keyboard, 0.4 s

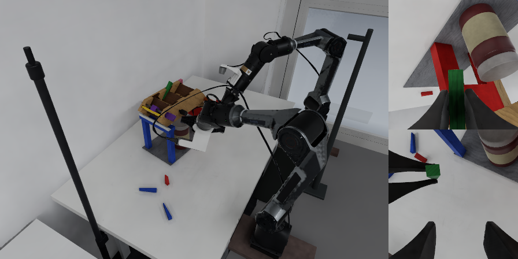R 106 543 808, -56 79 -25, 13 38 92, 38. L 22 601 750, -11 74 67, -97 -23 10, 11. Camera 775, 0 63 78, 100 0 0

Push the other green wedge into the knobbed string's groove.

R> x1 L> d16 f1 w11 i1 q1 l6 x11
